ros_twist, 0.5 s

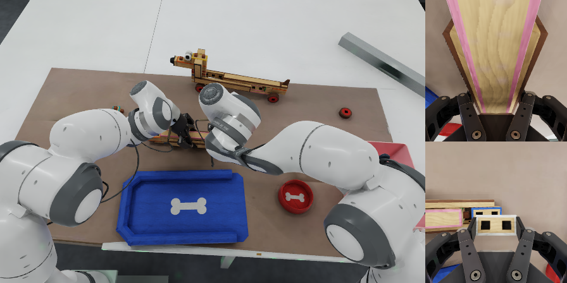R 561 -55 98, 26 -22 -94, -1 -97 22, 63. L 568 86 24, -1 -50 -86, 100 -1 0, 64. Camera 0 -1 975, 51 1 -86, 6 -100 2

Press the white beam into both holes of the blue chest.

right_twist: {linear: {x: 0.000, y: 0.000, z: -0.001}, angular: {x: 0.00, y: 0.00, z: 0.00}}
right_gripper: {position: 0.024}
left_twist: {linear: {x: 0.000, y: 0.001, z: 0.000}, angular: {x: 0.00, y: 0.00, z: 0.00}}
left_gripper: {position: 0.024}
